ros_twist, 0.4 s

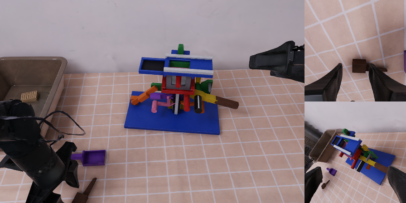R 392 -197 232, 51 73 -45, 45 -67 -58, 100. L 231 206 41, -7 -17 -98, 96 -29 -2, 42. Camera 14 18 543, 68 2 -73, -1 -100 -3

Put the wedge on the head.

right_twist: {linear: {x: 0.000, y: 0.000, z: 0.000}, angular: {x: 0.00, y: 0.00, z: 0.00}}
right_gripper: {position: 0.100}
left_twist: {linear: {x: -0.001, y: -0.004, z: -0.026}, angular: {x: 0.00, y: 0.00, z: 0.00}}
left_gripper: {position: 0.042}
